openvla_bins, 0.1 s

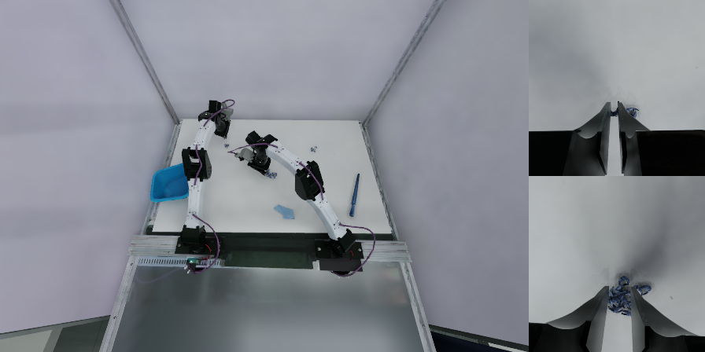R -4 -25 1073, -20 41 89, 28 -84 46, 27. L -224 -232 1165, 18 -3 98, 94 31 -16, 12. Camera 952, 0 -49 -87

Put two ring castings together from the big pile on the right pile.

128 129 129 128 128 128 71 128 128 129 128 128 128 0
